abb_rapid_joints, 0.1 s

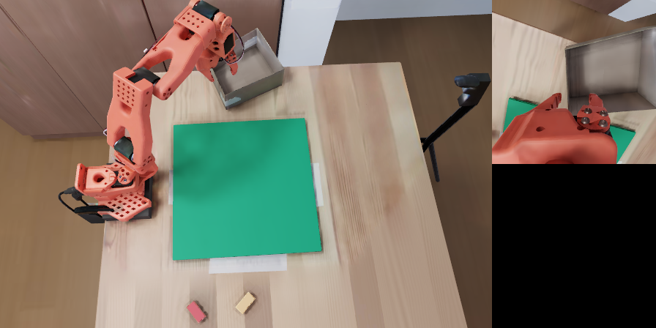R joints -52 28 -28 88 -30, 160 194 74, 2 -1 -100, 95 32 1, 32. Camera 184 -202 664, 2 35 -94, 100 -5 0
MoveAbsJ [-52.3,28.1,-27.6,87.8,-30.2], vmax, fine, tool0;
g_MoveTo 31.7;

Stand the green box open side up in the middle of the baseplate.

MoveAbsJ [-52.5,28.8,-22.1,82.2,-30.4], vmax, fine, tool0;
g_MoveTo 32.5;
